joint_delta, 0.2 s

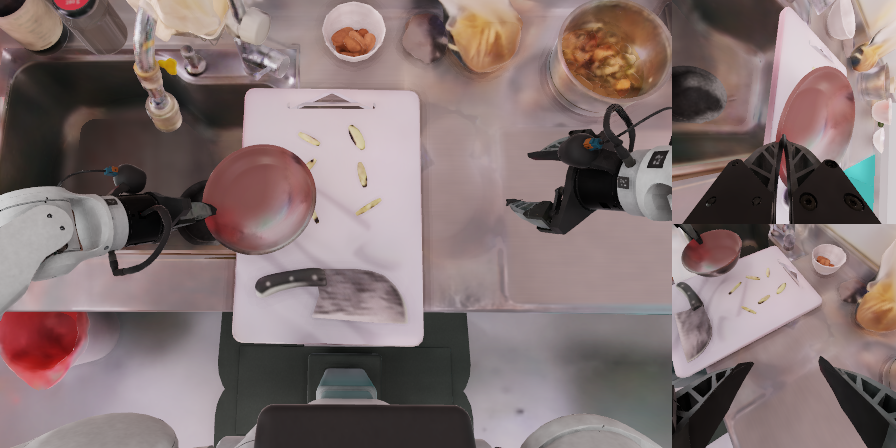R joints -153 -6 148 -121 45 42 49, 354 -249 187, 28 46 -84, 85 -53 0, 82. L joints 75 4 -41 -117 -131 32 4, 330 226 89, 29 -58 -76, 11 -77 63, 3. Camera 140 11 861, 21 1 -98, 1 -100 -1

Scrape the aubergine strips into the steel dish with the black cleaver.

R497520495511505492498500 L504507507521512507477497
